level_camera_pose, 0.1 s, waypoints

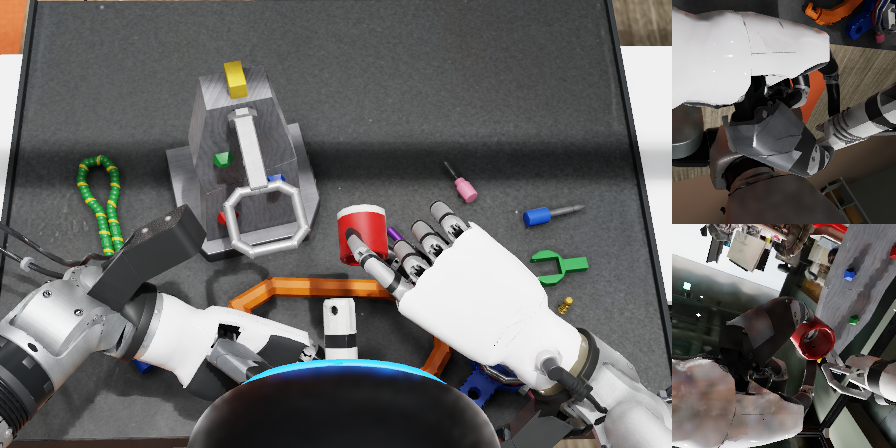R 44 668 292, -68 33 65, -52 -85 -12, 36, tips 5 74 184, -5 128 180, -14 82 116, -32 84 115, -51 89 116. L 24 709 170, 77 -28 -58, -55 -75 -37, 28, tips -3 -76 183, -12 -122 179, -21 -81 116, -38 -83 114, -56 -87 113. Camera 861, 3 91 42, 100 -3 0
R511667323432533565448415488036t500500500i500500500m500500500r500500500l500500500 L506677292577472442445425463028t500500500i500500500m500500500r500500500l500500500

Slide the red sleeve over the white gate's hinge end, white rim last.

R511668323432532566445418484000 L509676292577466447444424467000
